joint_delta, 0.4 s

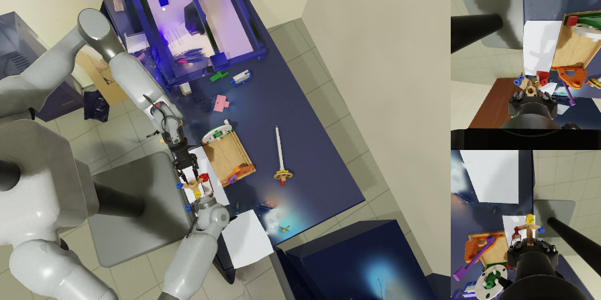R joints 29 32 -83 99 -147 29 55, 401 -172 117, -10 32 -94, -99 -5 9, 21. L joints -26 -56 79 -102 110 -28 -22, 404 -104 195, -3 -66 -75, 99 6 -9, 36. Camera 461 -308 1344, 9 23 -97, 93 -36 0

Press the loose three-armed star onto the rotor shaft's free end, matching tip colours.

R500499500500500499500479 L504492503505500504507464
